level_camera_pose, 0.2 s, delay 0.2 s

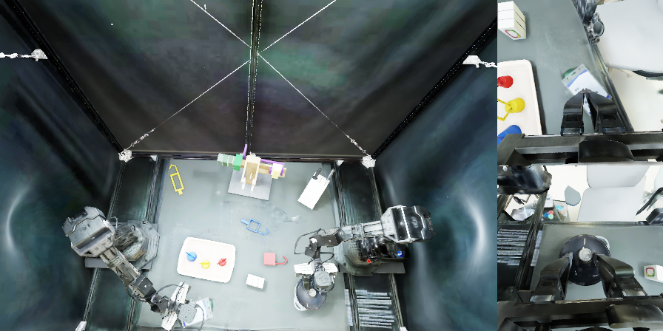R 278 1138 33, 4 63 -77, -100 2 -3, 38. L -173 1190 -30, 54 82 -20, -35 -1 -94, 0. Camera 1227, 3 90 44, 100 -3 0
R569785258504563423400502497038 L457797243554582480465499406000

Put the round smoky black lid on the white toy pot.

R568780262501563422400501499038 L457801243554582479464500407000
